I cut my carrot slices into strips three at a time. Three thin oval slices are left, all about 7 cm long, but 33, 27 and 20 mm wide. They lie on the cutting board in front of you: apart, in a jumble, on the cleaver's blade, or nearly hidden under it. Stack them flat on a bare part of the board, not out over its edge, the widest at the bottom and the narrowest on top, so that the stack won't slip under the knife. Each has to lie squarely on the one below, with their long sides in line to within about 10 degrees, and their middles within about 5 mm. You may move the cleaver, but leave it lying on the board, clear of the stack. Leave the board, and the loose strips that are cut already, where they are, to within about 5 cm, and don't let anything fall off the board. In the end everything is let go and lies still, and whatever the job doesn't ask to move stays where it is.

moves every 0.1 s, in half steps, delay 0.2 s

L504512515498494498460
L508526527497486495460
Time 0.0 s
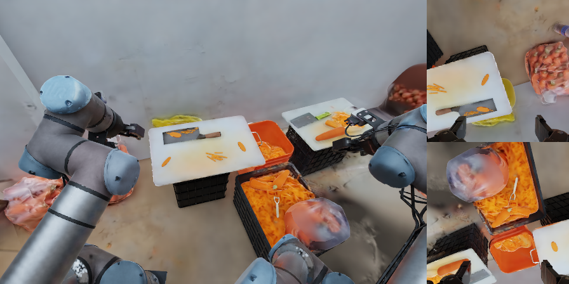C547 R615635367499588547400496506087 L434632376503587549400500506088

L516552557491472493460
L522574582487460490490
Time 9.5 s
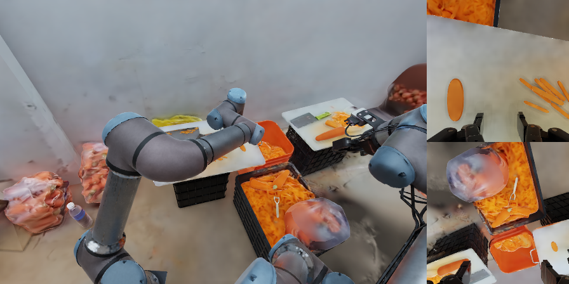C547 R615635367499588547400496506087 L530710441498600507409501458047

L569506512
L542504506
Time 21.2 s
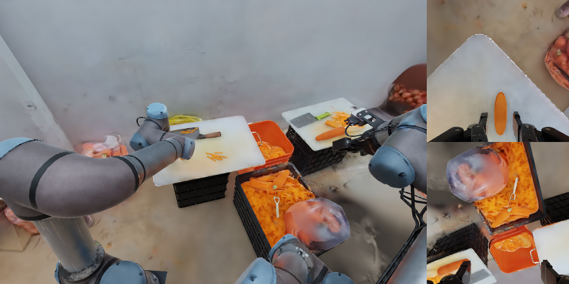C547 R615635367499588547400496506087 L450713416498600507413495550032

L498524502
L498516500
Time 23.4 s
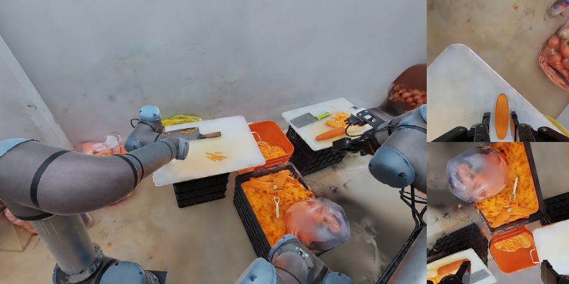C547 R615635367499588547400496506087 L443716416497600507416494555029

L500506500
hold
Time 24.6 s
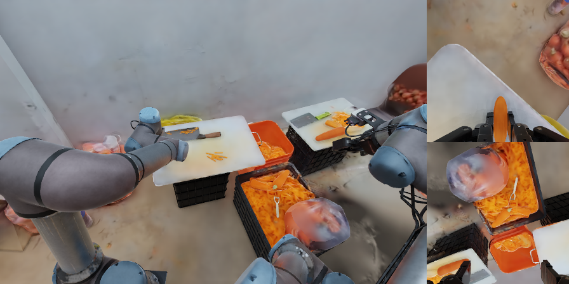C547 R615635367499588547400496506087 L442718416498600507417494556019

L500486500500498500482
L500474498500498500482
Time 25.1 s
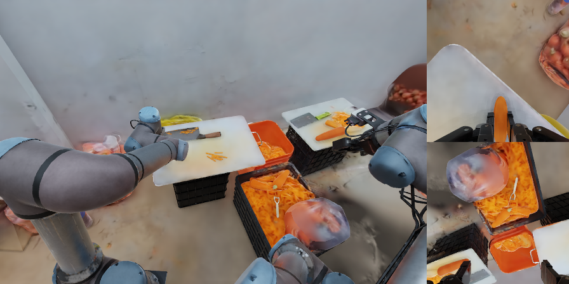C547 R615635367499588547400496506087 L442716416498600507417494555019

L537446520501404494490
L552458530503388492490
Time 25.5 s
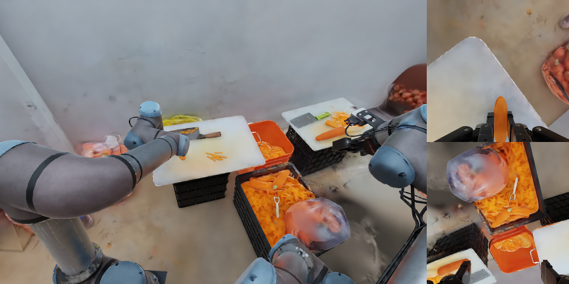C547 R615635367499588547400496506087 L445710417497600507405496532019

L563496542501392492490
L554500534501410494490
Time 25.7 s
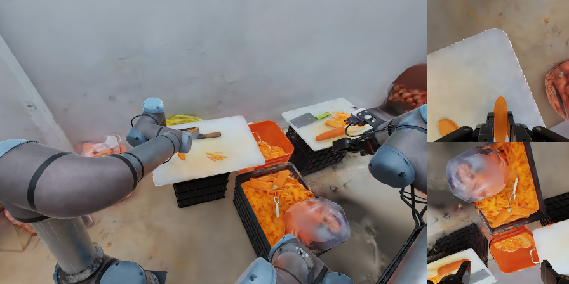C547 R615635367499588547400496506087 L448708419498600507400497508019

L544502529501426496490
L535504521501448496490
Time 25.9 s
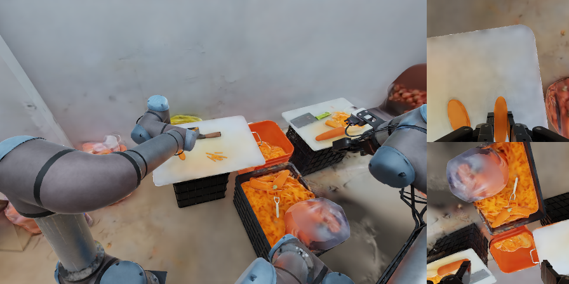C547 R615635367499588547400496506087 L452707421498600507401499485019

L526504516500466498490
L517504511500480500490
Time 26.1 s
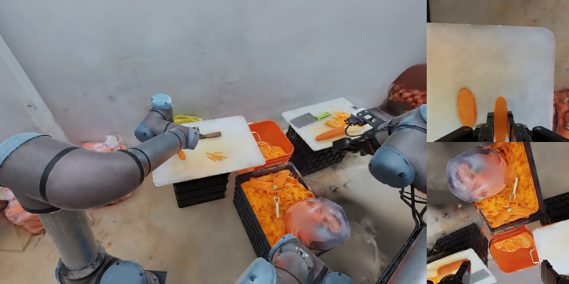C547 R615635367499588547400496506087 L455707423498600507405500469019

L511504506500490500490
L506504503
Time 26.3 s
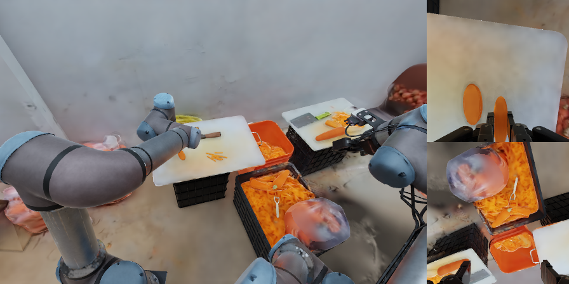C547 R615635367499588547400496506087 L457707424498600507408501461019

L502504500
hold
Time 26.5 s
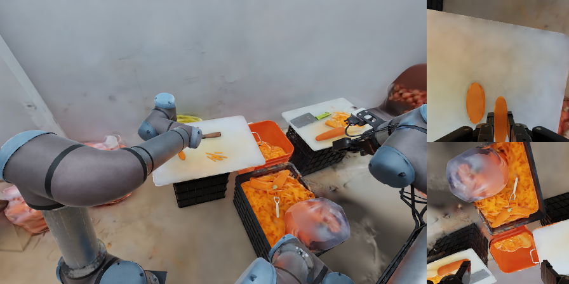C547 R615635367499588547400496506087 L457707425498600507409501459019

hold
hold
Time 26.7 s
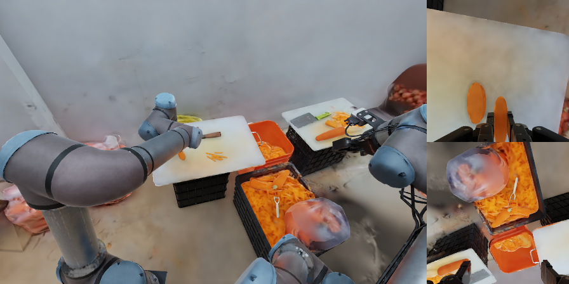C547 R615635367499588547400496506087 L458707425498600507409501458019

hold
hold
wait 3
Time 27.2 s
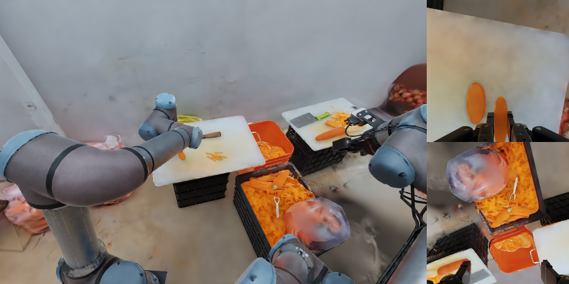C547 R615635367499588547400496506087 L458707425497600507409500458019

L510504501
L520506503
L533512507
L545516509
L553524510
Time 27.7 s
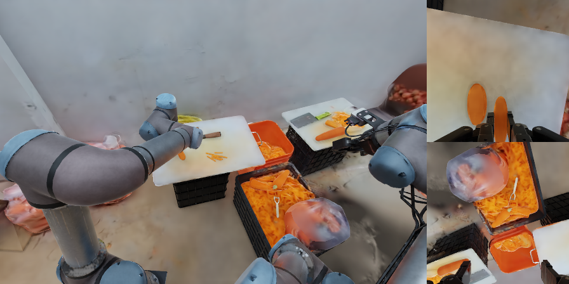C547 R615635367499588547400496506087 L458708425497600507409500458019

L557528513
L547534511
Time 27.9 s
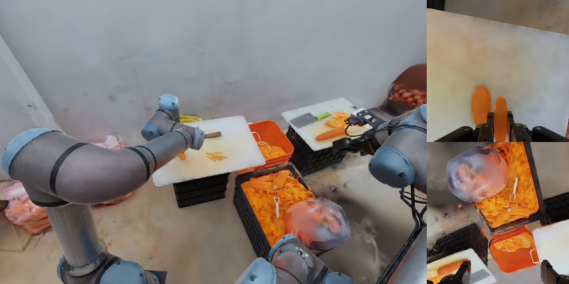C547 R615635367499588547400496506087 L461709425497600506409500458019

L535536509
L523532508
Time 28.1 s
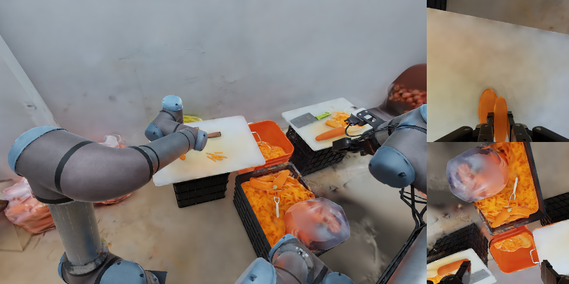C547 R615635367499588547400496506087 L464711426497600506409500458019

L513528506
L506520503
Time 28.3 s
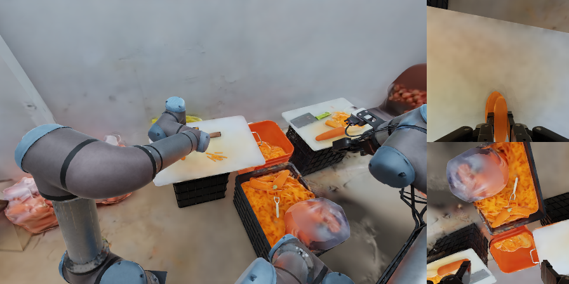C547 R615635367499588547400496506087 L467713426497600507409500458019

L504514501
L502508500
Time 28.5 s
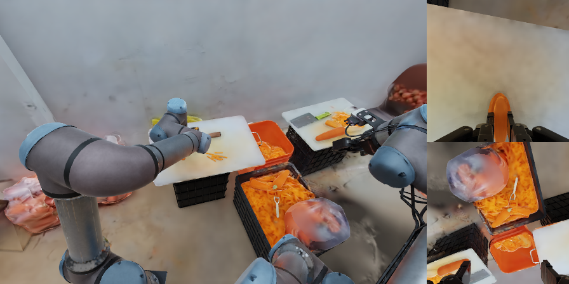C547 R615635367499588547400496506087 L467714427497600507409500458019

L500506500
hold
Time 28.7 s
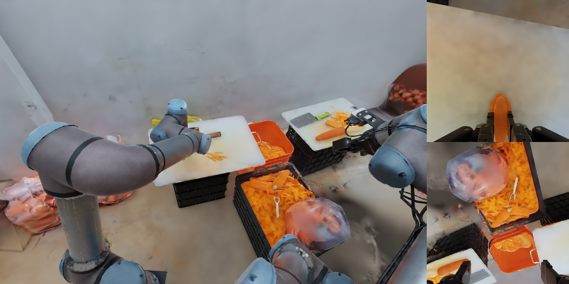C547 R615635367499588547400496506087 L468715427497600507409500458019

hold
hold
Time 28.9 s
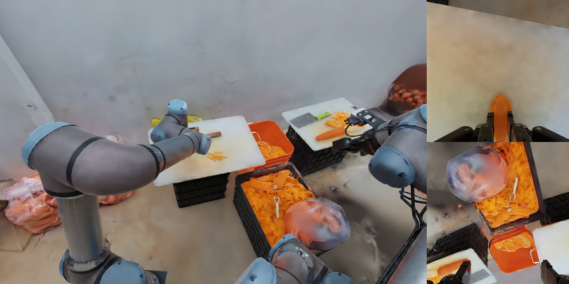C547 R615635367499588547400496506087 L468716427497600507409500458019

hold
hold
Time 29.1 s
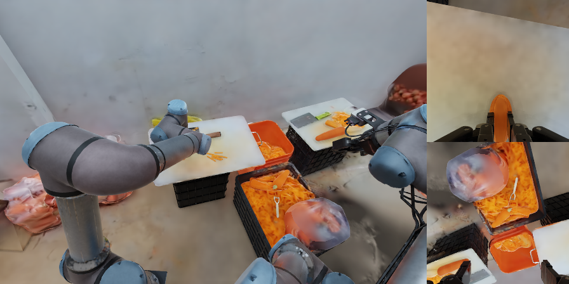C547 R615635367499588547400496506087 L468716427497600507409500458019

L500500500500502500527
L500500500500500500527
L500488502498500500527
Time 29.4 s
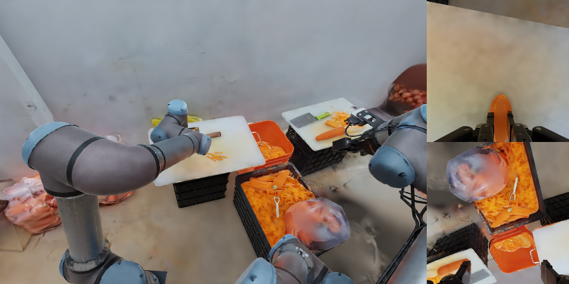C547 R615635367499588547400496506087 L468716427497600507409500458019

L500476502498500500527
L497442504498500500526
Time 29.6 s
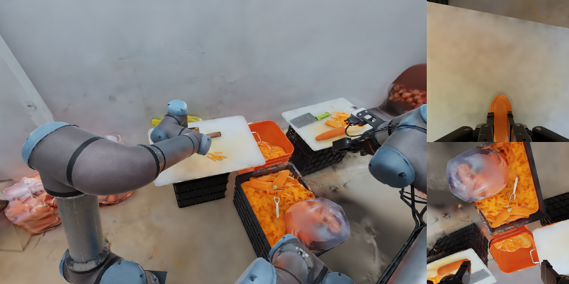C547 R615635367499588547400496506087 L468716427497600507409500458019

L497410506500500500509
L495384507
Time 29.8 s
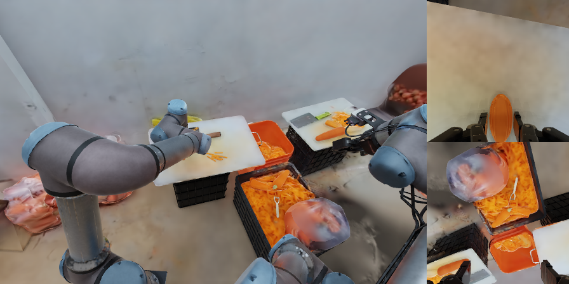C547 R615635367499588547400496506087 L468715427497600507409500458041

L495368507
L495378507
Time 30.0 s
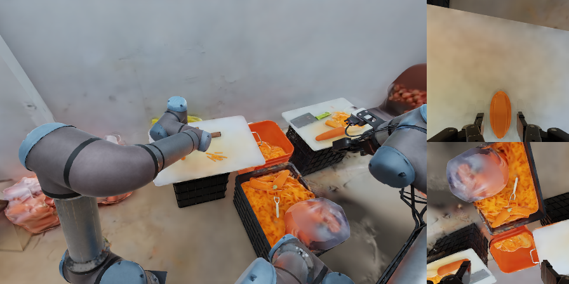C547 R615635367499588547400496506087 L468711427497600506409500458045

L495390505
L495416503
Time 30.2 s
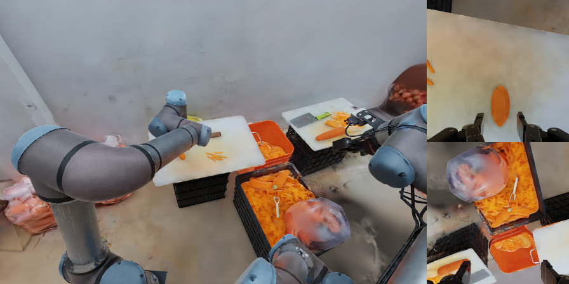C547 R615635367499588547400496506087 L467704428497600507409500458046

L498438502
L498460502
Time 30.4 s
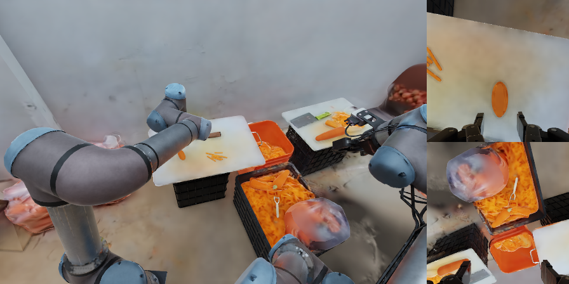C547 R615635367499588547400496506087 L467697429497600507409500458046

L498476500
L498484500
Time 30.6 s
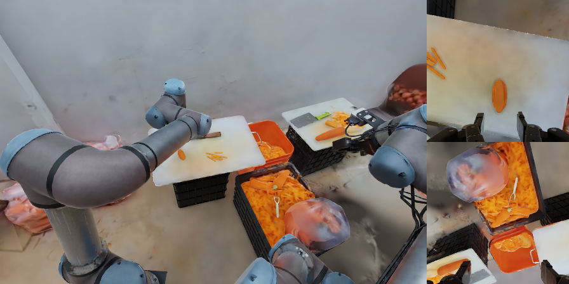C547 R615635367499588547400496506087 L467694429497600507409500458046

L498490500
L498492500
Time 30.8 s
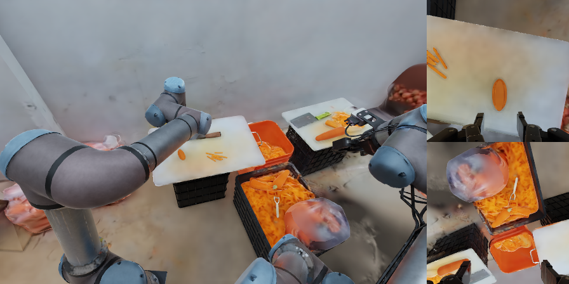C547 R615635367499588547400496506087 L467692429497600507409500458046

L498494498
L500496498
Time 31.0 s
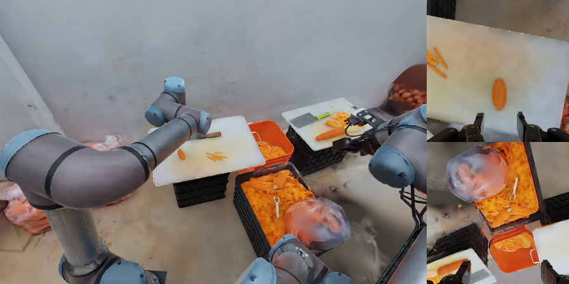C547 R615635367499588547400496506087 L467692429497600507409500458046

hold
hold
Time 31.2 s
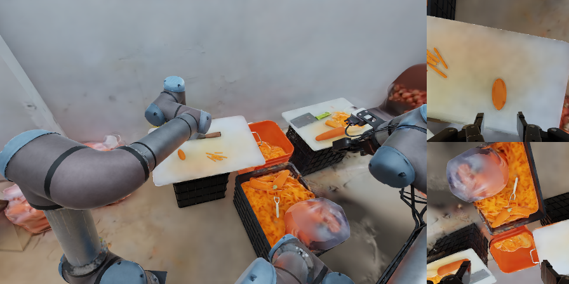C547 R615635367499588547400496506087 L467691429497600507409500458046

hold
hold
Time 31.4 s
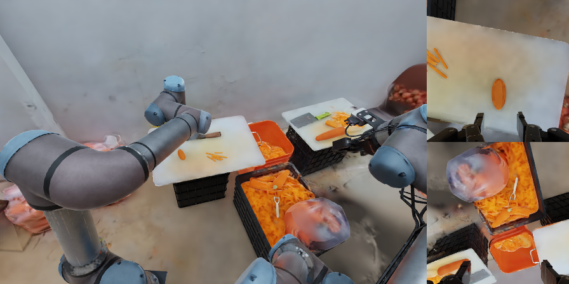C547 R615635367499588547400496506087 L467691429497600507409500458046

hold
hold
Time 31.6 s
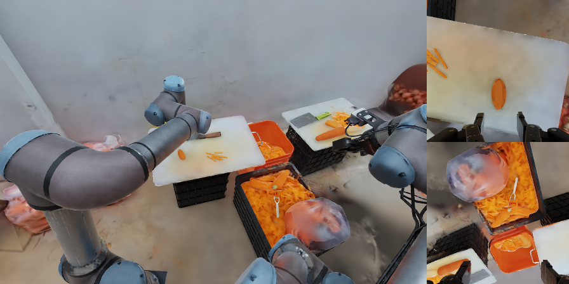C547 R615635367499588547400496506087 L467691429497600507409500458046

hold
hold
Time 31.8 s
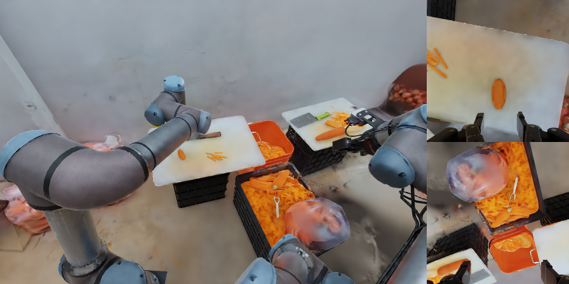C547 R615635367499588547400496506087 L467691429497600507409500458046

hold
hold
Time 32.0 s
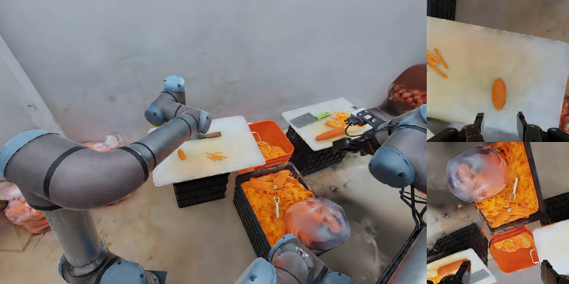C547 R615635367499588547400496506087 L467691429497600507409500458046

hold
hold
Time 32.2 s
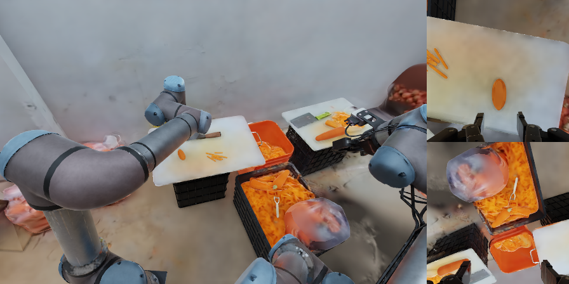C547 R615635367499588547400496506087 L467691429497600507409500458046

hold
hold
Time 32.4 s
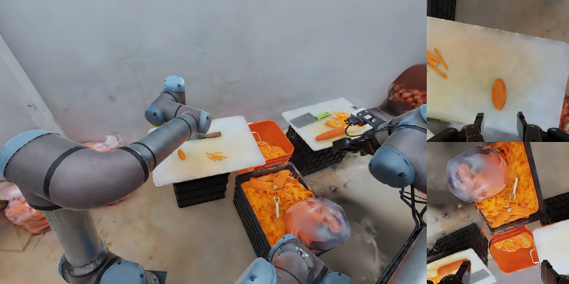C547 R615635367499588547400496506087 L467691429497600507409500458046

done
